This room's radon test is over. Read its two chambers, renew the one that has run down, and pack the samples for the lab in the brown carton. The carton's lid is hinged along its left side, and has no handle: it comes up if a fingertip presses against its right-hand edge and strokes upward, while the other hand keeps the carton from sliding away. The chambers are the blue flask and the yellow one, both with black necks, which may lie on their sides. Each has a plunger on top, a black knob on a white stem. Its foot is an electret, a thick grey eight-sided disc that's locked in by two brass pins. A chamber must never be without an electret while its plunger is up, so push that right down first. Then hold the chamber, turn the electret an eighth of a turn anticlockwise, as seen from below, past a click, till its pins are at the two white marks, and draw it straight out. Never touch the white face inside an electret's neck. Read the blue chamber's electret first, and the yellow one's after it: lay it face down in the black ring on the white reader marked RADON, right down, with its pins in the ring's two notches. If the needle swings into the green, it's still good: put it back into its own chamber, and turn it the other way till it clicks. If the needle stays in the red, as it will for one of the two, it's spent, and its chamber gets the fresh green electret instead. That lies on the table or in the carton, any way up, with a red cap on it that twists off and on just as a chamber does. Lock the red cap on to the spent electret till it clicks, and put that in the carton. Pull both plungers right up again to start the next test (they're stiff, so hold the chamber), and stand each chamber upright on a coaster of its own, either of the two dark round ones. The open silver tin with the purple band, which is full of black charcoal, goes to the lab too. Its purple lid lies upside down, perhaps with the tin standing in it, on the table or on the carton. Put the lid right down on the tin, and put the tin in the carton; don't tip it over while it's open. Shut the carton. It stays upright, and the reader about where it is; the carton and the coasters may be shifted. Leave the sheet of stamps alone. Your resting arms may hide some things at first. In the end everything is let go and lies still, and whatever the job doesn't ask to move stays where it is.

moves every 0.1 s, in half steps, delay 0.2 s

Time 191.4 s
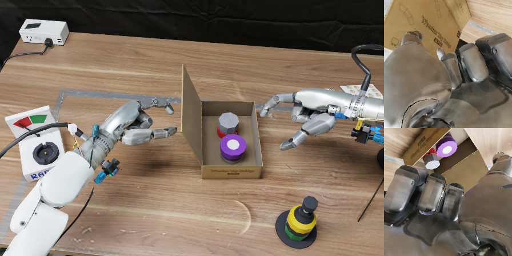C552 R548665376439576479533500406080e617629275 L490670388590542515484500599040e422652260

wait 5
L522494504
L545488505
L568478501499506506500
L576472498499510514500
L558472500501510512500
L560482500499510512500
L568496499498510518500
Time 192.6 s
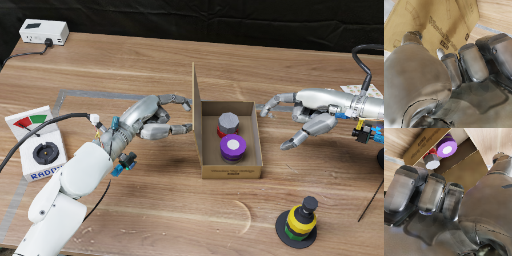C552 R548665376439576479533500406080e617628275 L501667389587548512486500599040e424652262

L562492498499510514500
L562500498501510512500
L566514499500510516500
L560512496499508514500
L558518498499510514500
